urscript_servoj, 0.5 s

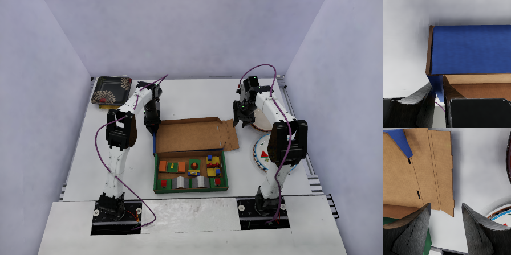R joints 5 108 88 -56 -9 8, 370 -242 96, 21 17 -96, -1 -98 -18, 42. L joints -17 141 122 -84 5 -18, 363 170 28, -25 -3 -97, 5 -100 2, 8. Camera -158 4 953, 51 -2 -86, -3 -100 1
servoj([0.0901, 1.8906, 1.5291, -0.9782, -0.1553, 0.1320]) # right
rq_move(140) # right
servoj([-0.2979, 2.4618, 2.1264, -1.4730, 0.0953, -0.3178]) # left
rq_move(232) # left

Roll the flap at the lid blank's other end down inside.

servoj([0.0433, 1.8389, 1.4532, -0.9386, -0.2156, 0.0831]) # right
rq_move(138) # right
servoj([-0.2684, 2.4228, 2.0634, -1.4305, 0.0466, -0.2628]) # left
rq_move(255) # left
